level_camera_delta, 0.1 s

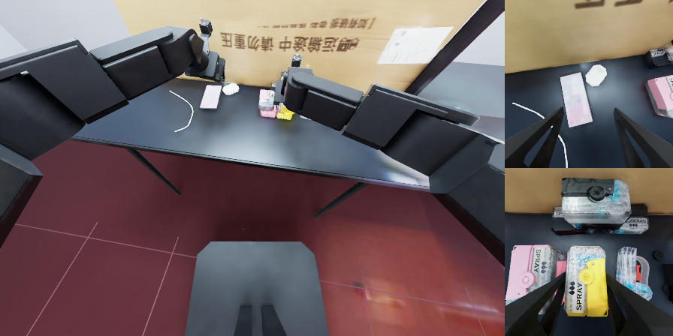R 132 382 503, 8 81 58, 99 1 -14, 56. L -133 315 544, 18 79 58, 95 1 -31, 74. Base. Camera 426, 1 87 50, 100 -1 0

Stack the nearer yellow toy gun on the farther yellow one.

R500500500500500500489 L500500500500500500501 B500500500
